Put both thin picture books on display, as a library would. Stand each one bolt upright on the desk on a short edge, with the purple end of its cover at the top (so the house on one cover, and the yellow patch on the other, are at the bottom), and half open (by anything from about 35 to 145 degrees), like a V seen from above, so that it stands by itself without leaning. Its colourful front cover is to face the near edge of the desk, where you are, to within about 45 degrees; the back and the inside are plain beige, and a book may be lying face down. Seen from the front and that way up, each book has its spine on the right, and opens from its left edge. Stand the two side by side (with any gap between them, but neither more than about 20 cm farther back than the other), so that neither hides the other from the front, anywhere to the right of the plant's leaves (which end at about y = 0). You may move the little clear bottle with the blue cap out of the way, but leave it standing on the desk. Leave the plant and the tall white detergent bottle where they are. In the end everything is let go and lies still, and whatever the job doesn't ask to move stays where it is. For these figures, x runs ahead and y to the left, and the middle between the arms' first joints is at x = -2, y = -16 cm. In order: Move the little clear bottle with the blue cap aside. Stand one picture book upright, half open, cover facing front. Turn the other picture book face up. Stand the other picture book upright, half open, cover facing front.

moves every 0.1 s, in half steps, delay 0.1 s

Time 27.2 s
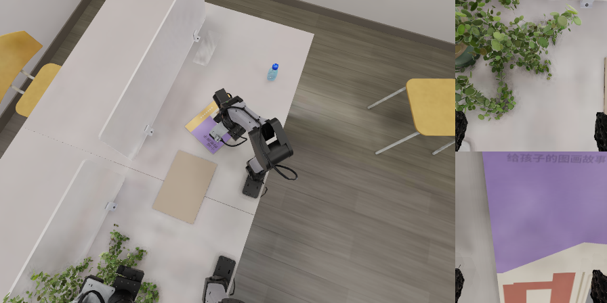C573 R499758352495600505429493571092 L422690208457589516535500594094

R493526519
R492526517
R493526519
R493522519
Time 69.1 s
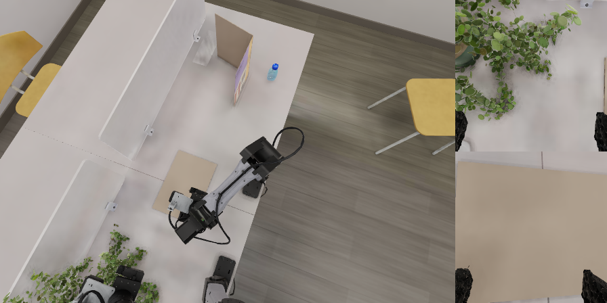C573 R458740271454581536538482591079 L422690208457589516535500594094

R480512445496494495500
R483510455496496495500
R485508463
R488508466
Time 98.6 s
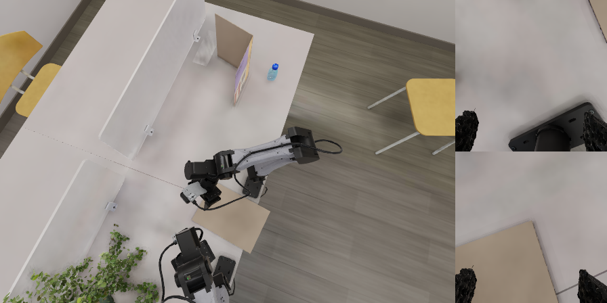C573 R471736270463576447434519573074 L468726223477597499585521548078

R468402578509542524494 L547540491480510525500
R469406573509540524500 L543536490481508522500
R472402575510540526500 L543532490482508526494
R477400579510542526500 L546528495484510530494
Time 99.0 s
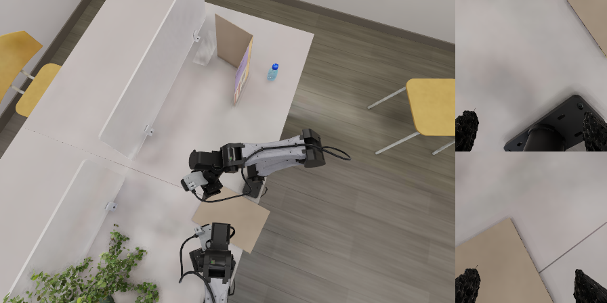C573 R471729279454577456448516584069 L480732225470595497590529534076

R475406574510538526500 L540522495487510529500
R477400578512540528494 L538516495490510530500
R480398583514542525494 L542510500495512533500
R480404576512538526500 L534506503496514530500
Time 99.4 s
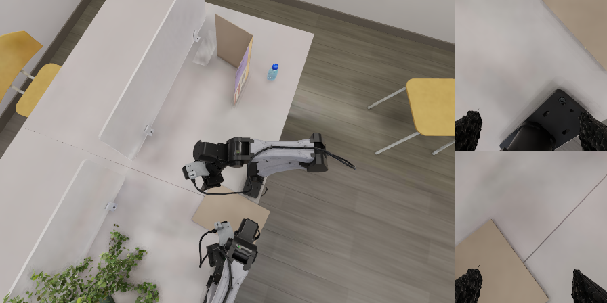C573 R471722287446578467464514592064 L490737226461592495590539520073

R483398580514540527500 L538500510501516531500
R487398583514542527500 L545492520506518529500
R486404575514538527500 L541488519506518527500
R488398581516540527495 L543490519506522529500
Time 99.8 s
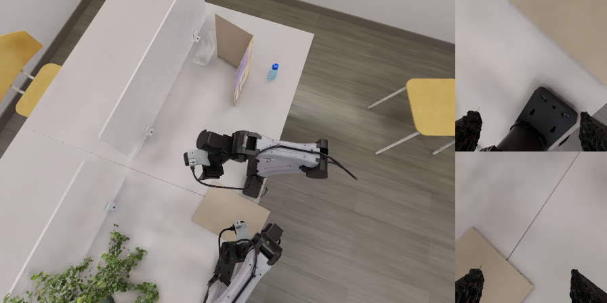C573 R472715297441578479481512598063 L501739227451587498587549506073

R491396586518544526495 L543488521509524531500
R490400580518540526500 L537486520508524527500
R491400584518540526500 L537486520510524528500
R494402589517544524500 L540486524513528530500
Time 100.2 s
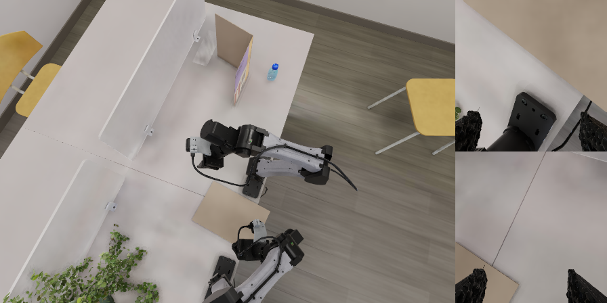C573 R473708305436577492499509600059 L511741230444583507583556496072

R494404581517538524500 L533486522510526528500
R493400583519540524500 L533486522511528530500
R496400587519542522500 L536484525515532531500
R494408581519538522500 L531482522515530529500
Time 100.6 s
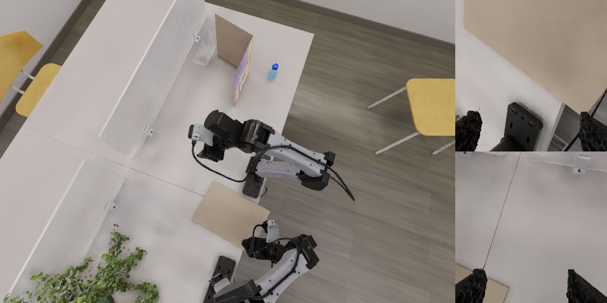C573 R474700314434575505516507598059 L520742233440578518578562487072

R498402586521542521500 L531484522515532531500
R503400589523544521500 L535484527517534530500
R501402583523540521500 L530484525517530529500
R503400589523542522500 L530494525518532528500
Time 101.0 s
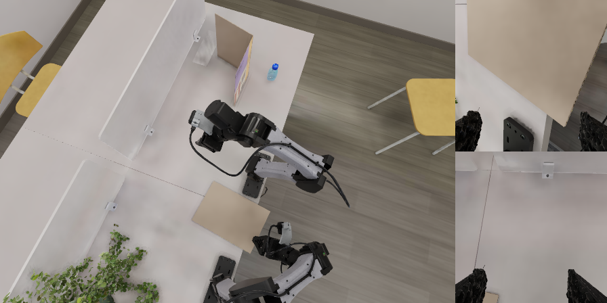C573 R474694323436575518533506594059 L529743235439573532571568480072

R508398591523546521500 L531502527519536530500
R505402584525540520500 L528502525518532526500
R508398587525542520500 L519520524519536524500
R512396592525546520500 L508532521521542521500
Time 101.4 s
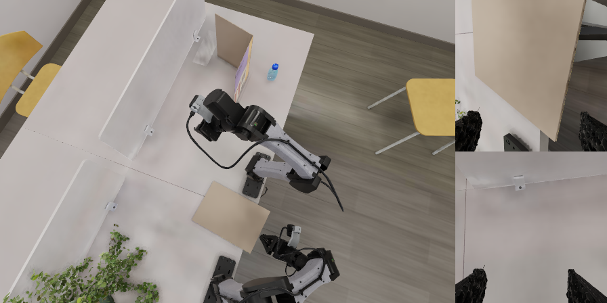C573 R475687332439574530548504587059 L535746237440566545562574476072

R512400584525542520500 L499530517519538522500
R514394585527544521500 L493520512512528521500
R517396589526544519500 L496502516509518518500
R519394588526544519500 L491494513507512517500
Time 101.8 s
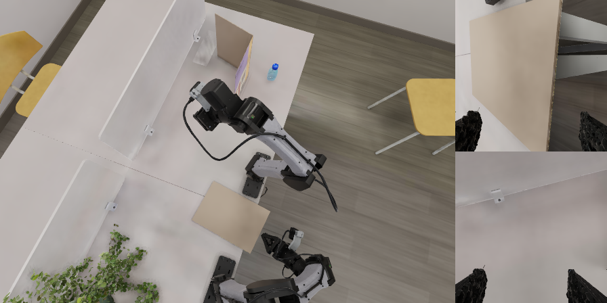C573 R475681341445572541562503578059 L537751238445562556558577473072

R518398584526532518500 L486492510506510519500
R519406572525522516500 L483492507504510522500
R518410563523514514500 L481490507504510522500
R513418551522506512500 L483490505504508520500
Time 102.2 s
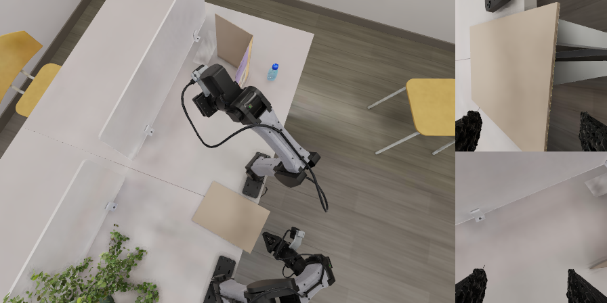C573 R477675350451571551573502568059 L538751239446560559557577473072

R508422543522502512500 L484490501501506516500
R506426536524500512500 L487490499499504513500
R504428534524500512500 L489492497498502509500
R506426534524500512500 L491496498
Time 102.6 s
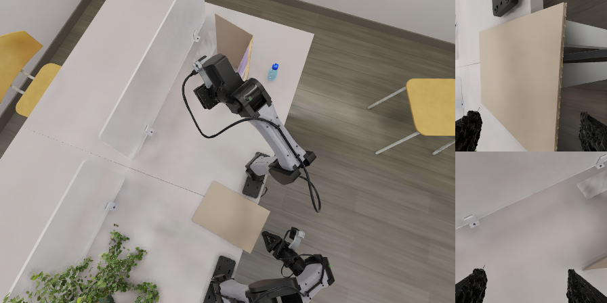C573 R478672355452571552575503566059 L536751240444556561552581473072

R506426536524500512500 L495498497
R506426536524500512500
R504432528524498512500
R503436524526498511500
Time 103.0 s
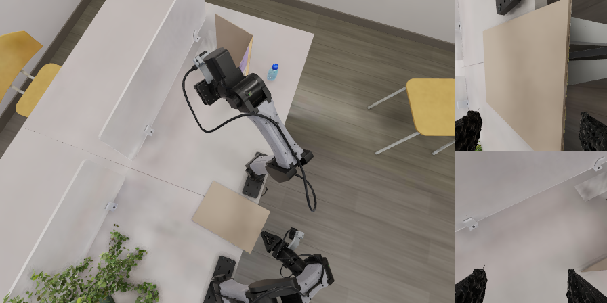C573 R479670357452571552575503566059 L535750239443555561550582472072

R504438522526500511500
R504438522526500511500
R504438522526500511500
R504438522526500511500
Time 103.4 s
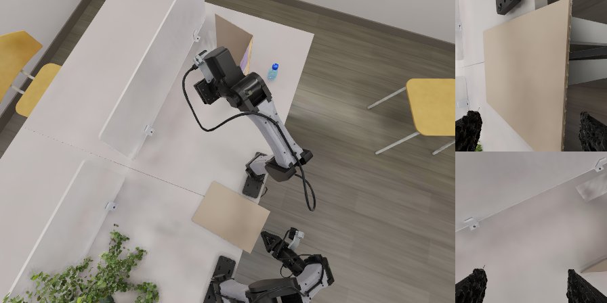C573 R479670357451571551575503566059 L535750239443555561550582472072

R502442520524502510500
R499452517519500509500
R496464516515502508500
R498480513510502505500
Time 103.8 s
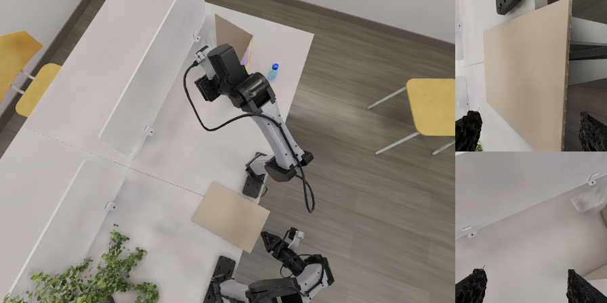C573 R479664358449566556574501567059 L535750239443555561550582472072

R498490507505502503500
R499494504
hold
hold
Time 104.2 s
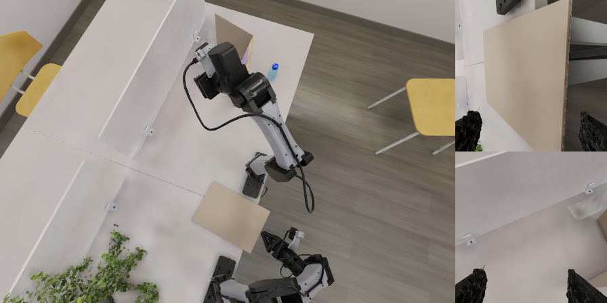C573 R479662360448563558574500567059 L535750239443555561550582472072

hold
L502526508501498496500
L504552513
L500574521502498493500
L495588524504500493500
